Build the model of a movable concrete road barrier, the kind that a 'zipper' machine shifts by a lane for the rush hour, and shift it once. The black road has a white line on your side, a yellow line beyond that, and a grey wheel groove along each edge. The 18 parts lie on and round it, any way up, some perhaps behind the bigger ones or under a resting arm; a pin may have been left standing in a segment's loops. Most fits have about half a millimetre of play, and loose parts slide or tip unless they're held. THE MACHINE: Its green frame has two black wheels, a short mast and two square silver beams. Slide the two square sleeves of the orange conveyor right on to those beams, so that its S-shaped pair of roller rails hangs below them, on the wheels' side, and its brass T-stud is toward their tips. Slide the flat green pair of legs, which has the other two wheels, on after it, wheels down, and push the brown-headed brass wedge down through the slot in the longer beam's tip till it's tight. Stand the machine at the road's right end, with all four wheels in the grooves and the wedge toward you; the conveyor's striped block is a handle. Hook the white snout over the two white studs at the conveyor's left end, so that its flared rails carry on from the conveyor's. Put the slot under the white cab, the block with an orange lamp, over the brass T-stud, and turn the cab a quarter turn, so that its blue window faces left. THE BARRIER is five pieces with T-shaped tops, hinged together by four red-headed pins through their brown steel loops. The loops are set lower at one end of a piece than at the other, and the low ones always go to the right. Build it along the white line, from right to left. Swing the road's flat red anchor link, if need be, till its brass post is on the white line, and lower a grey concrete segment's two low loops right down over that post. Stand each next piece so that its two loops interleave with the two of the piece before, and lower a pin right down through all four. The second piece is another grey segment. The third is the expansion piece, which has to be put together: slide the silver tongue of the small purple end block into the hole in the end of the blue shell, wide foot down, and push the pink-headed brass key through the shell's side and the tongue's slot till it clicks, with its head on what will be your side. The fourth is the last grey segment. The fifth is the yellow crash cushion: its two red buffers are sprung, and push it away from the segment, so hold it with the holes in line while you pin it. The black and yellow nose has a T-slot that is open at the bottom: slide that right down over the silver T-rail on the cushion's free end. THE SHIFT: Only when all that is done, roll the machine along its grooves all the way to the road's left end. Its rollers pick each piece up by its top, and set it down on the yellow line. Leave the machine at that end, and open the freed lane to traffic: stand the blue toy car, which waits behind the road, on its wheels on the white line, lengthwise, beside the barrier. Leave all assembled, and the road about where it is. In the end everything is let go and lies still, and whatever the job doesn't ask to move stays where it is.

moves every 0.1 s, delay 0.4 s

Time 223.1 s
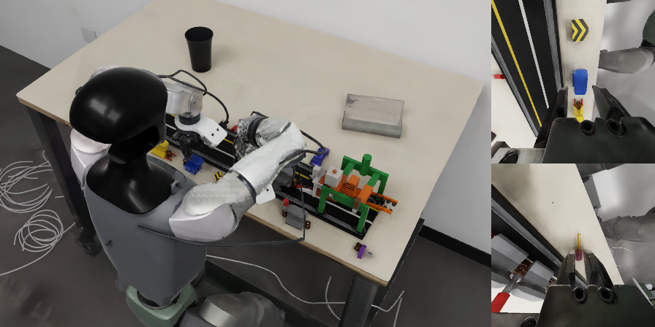C547 R501730439492599511411498454011e517654406 L470718458500600500445500417037e430663457

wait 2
L499506500
L499511500
L499514499499501500500
L500513499
L500508500
L499508501
L499508502
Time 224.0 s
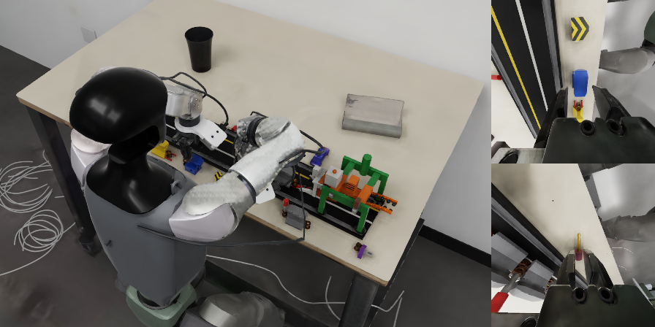C547 R501730439492599511411498454011e517654406 L470721457500600499444499417037e430665457

L499510501
L499510502
L498509502
L499506502
L499503502
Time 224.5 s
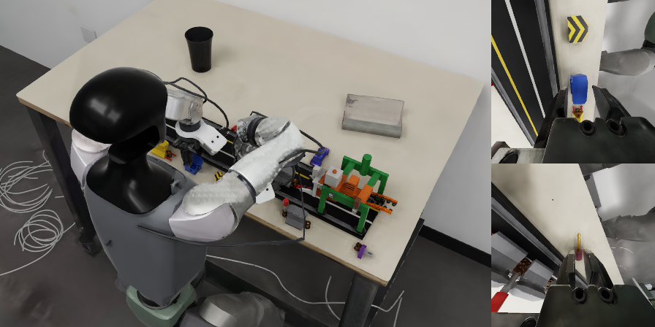C547 R501730439492599511411498454011e517654406 L470724457500600498444499417037e430667457

L498502502
L498502502
L498502502501500501463
L498502502500499501463
L498502501500499501477
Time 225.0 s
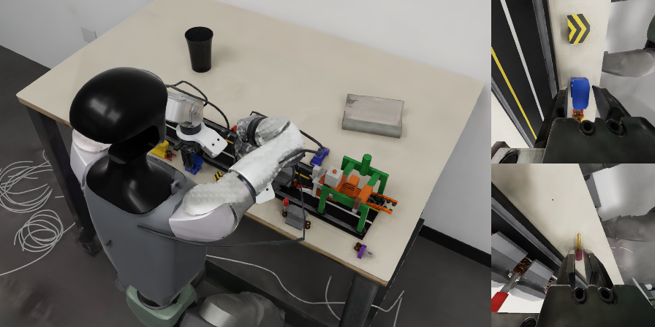C547 R501730439492599511411498454011e517654406 L471726457500600498444499417037e430668457

L498502500500500501480
L499501500500500501480
L499501500500500501480
hold
hold
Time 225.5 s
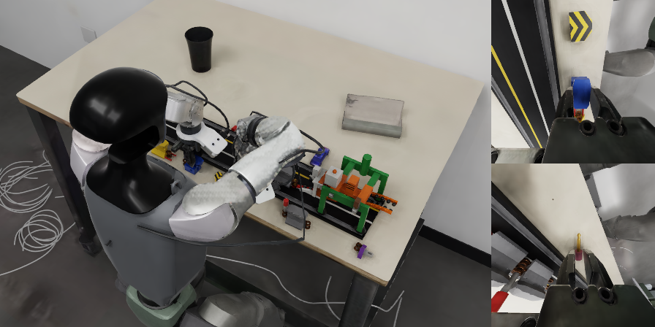C547 R501730439492599511411498454011e517654406 L470726457500600499444499417022e430668457

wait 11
L500491501502503501490
L500480502504507502490
L501479506508513503490
L503485507511518504490
L502492508512521505490
L504494507512522504490
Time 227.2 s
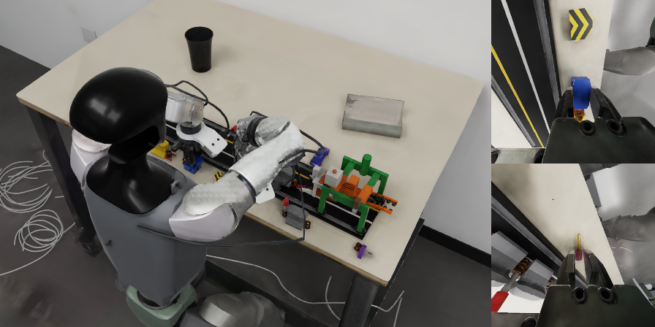C547 R501730439492599511411498454011e517654406 L470724458498600502443500418022e431666457

L504494506511522504490
L505494505510523504490
L505493503509524503490
L506493501508525503490
R500500500500500500514 L506492499507525502490
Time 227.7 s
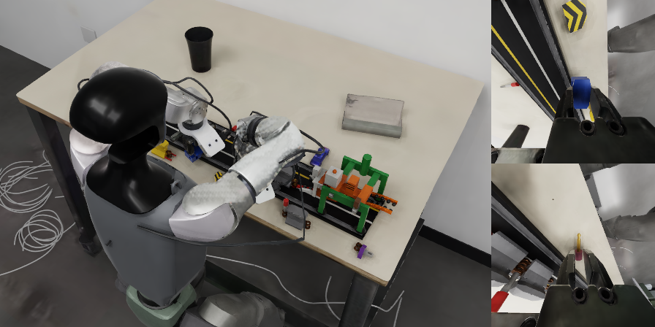C547 R501730439492599511411498454011e517654406 L471720462495598519422508438022e432660456

R500500500500500500512 L506492499506525502490
R500500500500500500510 L505492497505525501490
L506492496504525501490
R499488500501502502500 L505493494503525501490
R499475499501504503500 L506493493503526501490
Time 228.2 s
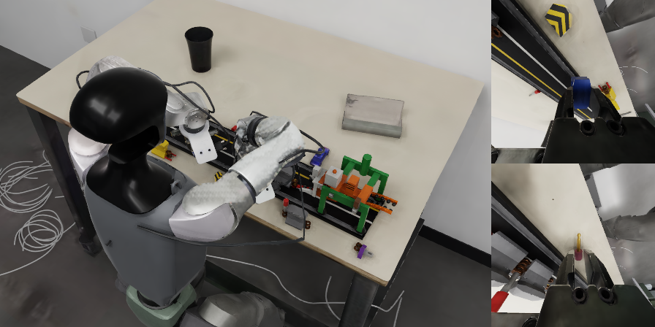C547 R501730439492599511411498454021e517653406 L473718462500595531405509470022e432656455

R493476500502511508500 L505493492502526501490
R488486501502515511500 L506492492501526500490
R486495503502519513500 L505493491500526500490
R485497504503520514500 L505493491500526500490
R486499505503521514500 L504494491500526500490
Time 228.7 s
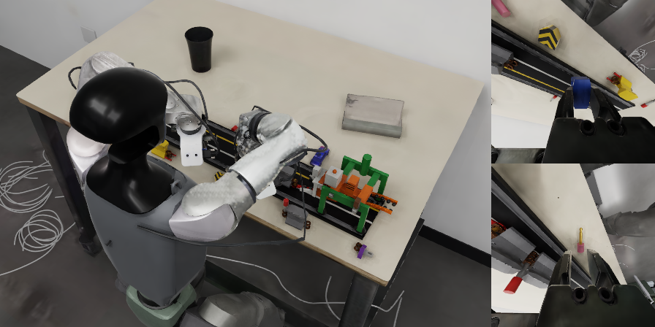C547 R501724440491599514409498458022e518651404 L474715460509594533401508507022e429653455

R487499506503521514500 L503494492499525500490e491500499
R488499506503521514500 L503494493499525500490e491501499
R489498506503521514500 L505493493498525499490
R491497505503521513500 L505493493498525499490
R492497506503521513500 L504494494497525500490
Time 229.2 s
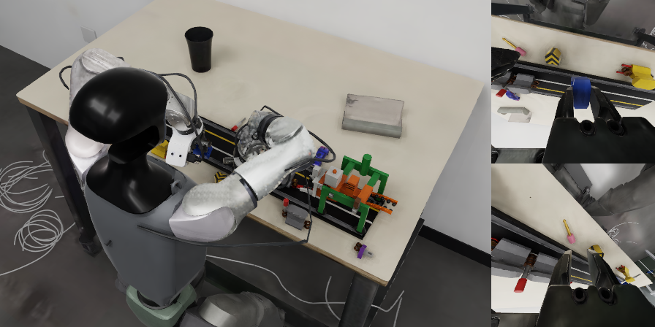C547 R497723442479595523403482486022e522652400 L475714456520595526410507543022e425651454

R494497505502521513500 L504494496497525500490
R495497505502521513500 L503494498497525500490
R497497505502521513500 L502496500497525501490
R498497504501522513500e509514487 L502498502497525502490
R498497503501522513500e508514486 L500502506498524505490
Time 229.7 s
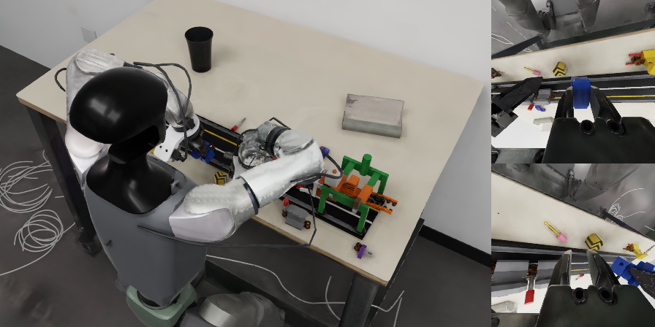C547 R496722444473590534407466515022e526655395 L475713452526596512431510572022e424651454

R499496503501522513500 L497505509499522507490
R500495503500521513500 L493508511501521510490
R501496501499521513500 L491509511502520511490
R502496499499521513500 L491509508503520511490
R503497497499521513500 L491509505504520511490
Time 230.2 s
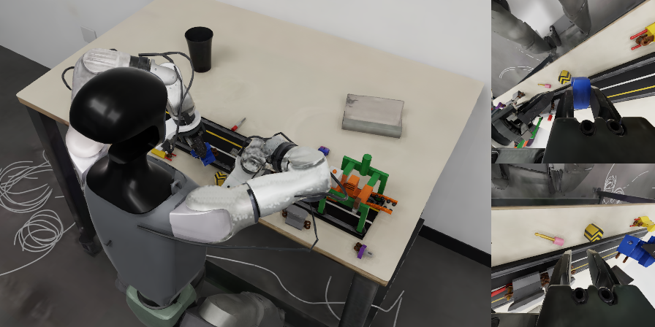C547 R497722445471585545423452542022e529660390 L474715453522598498461511591022e428652454

R503497496498521514500 L493509502505521509490
R502497495498521514500 L495510500505522508490
R502497495498518513500 L498510499504515505490
R501497495498514510500 L500510499502508502490
R500498496498511508500 L501508500
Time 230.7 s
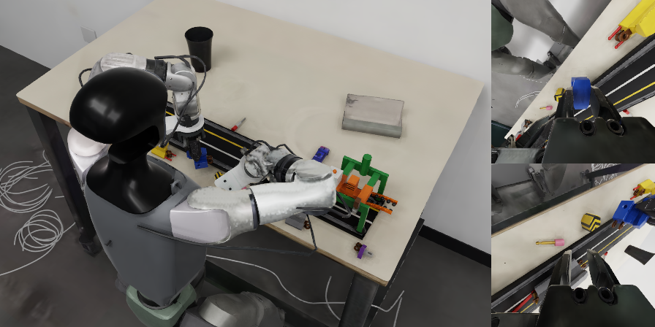C547 R500722444473581552449442564022e531662385 L470720456504600497490503599022e435655455

R499498496498509507500 L502507500
R498499497499506506500 L502503500
R499499496499507507500
R499499494498509508500 Le503494498
R501499493497512509500 Le503493498
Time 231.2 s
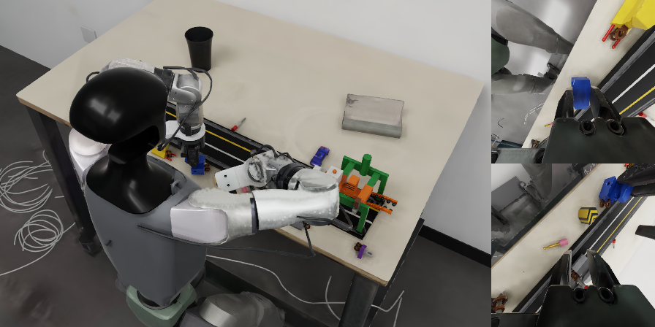C547 R502722442474580555472440574022e532663381 L469725455500600499503501600022e438658455

R499498495498509507500
R498499497499504505500 L500500497
R497499498 L500499498
R497499499
R497499499
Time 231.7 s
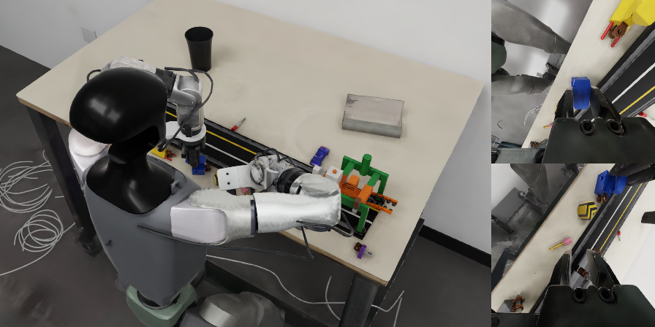C547 R503722440475579556487440579022e533664379 L469726456500600501503499600022e438657455

R497499499
R497500499
R498500499
hold
hold
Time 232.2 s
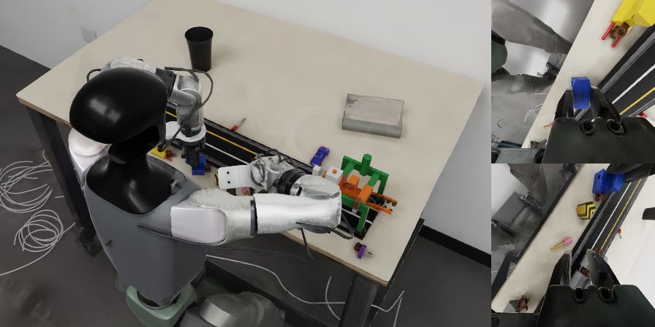C547 R503722440474579556489440579022e533664378 L469726456500600500503500600022e438657455

R502500495498507504500
R504500491496514509500
R507500487494519512500
R506499486494519513500
R506499485494518513500
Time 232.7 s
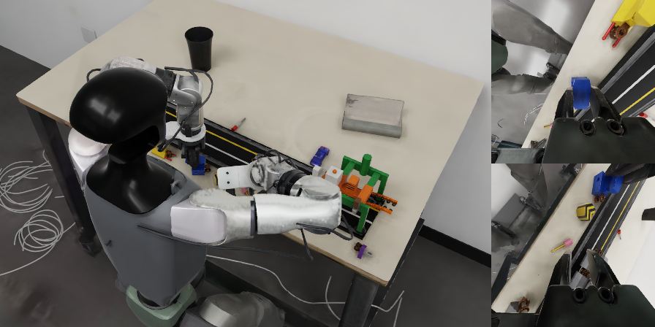C547 R503722439474578556491440580022e533664376 L469726456500600500503500600022e438657455

R505500484494518513500
R504500484493518513500
R504500483493518513500
R504500483492518514500
R505500482492519514500
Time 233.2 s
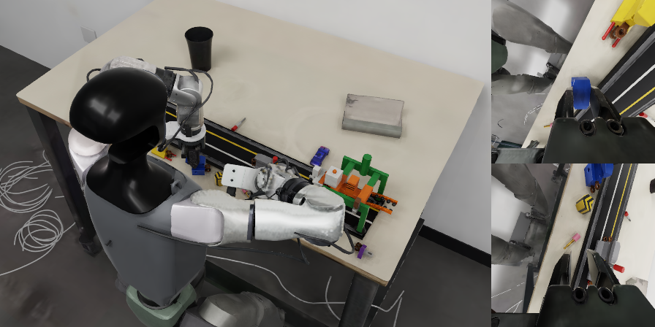C547 R506722433475578557525449582022e533663370 L469725456500600500503500600022e438657455

R504500482492519514500
R505500481492519513500
R506501481492518513500
R507501481492518513500
R508500483493519513500
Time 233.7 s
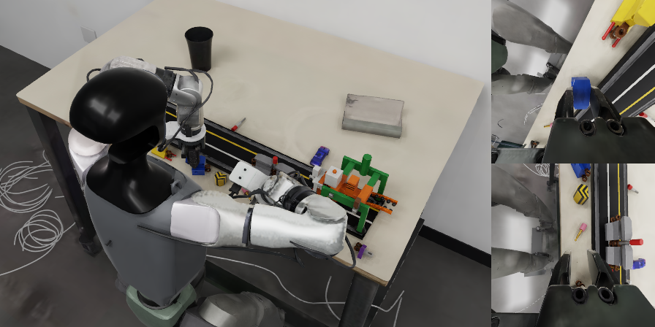C547 R508721425475579556556465575022e533661363 L469725456500600500503500600022e438657455

R510500484494520512500
R514500484494521511500
R517501484494521511500
R521501485494522510500
R524501485494522509500
